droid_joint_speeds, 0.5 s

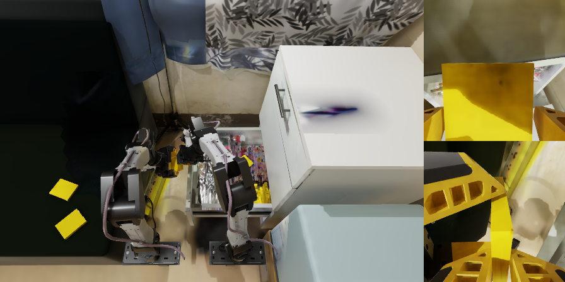R joints 21 108 80 -50 -31 13, 335 62 429, -2 56 -83, 19 -81 -55, 12. L joints 5 98 60 -39 35 -90, 341 93 402, 23 -55 -81, 97 8 22, 71. Camera -117 -44 1299, 54 -2 -84, 0 -100 2

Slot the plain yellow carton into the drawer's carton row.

[-0.04, -0.04, -0.01, -0.03, -0.02, -0.04, 1.00, 0.03, -0.04, 0.01, -0.04, 0.01, 0.02, 0.04]
